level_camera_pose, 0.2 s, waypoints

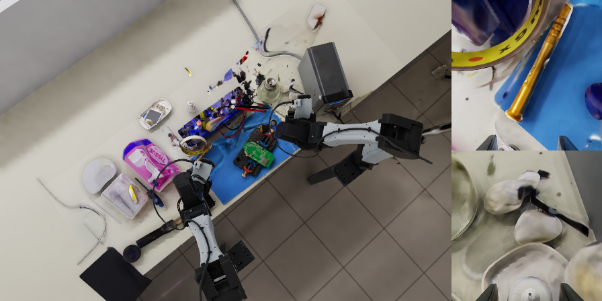R 247 1321 373, -7 65 76, 100 0 9, 34. L -103 1322 151, 0 75 66, 95 21 -24, 32. Camera 1373, 0 99 17, 100 0 0
R562830343493565576600500509034 L474831288500575566595521476032

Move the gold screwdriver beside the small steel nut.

R562828340493565576600500509035 L474832291499573569594524476032
